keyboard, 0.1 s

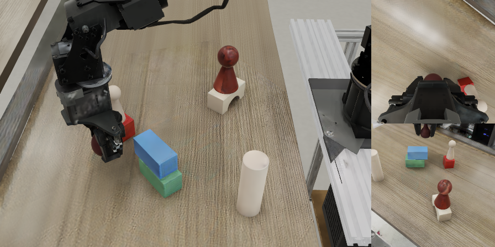R -96 375 366, 1 100 -1, -48 1 88, 31. Camera 460, 0 69 72, 100 0 0

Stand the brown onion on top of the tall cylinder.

> d10 r3 s1 x10
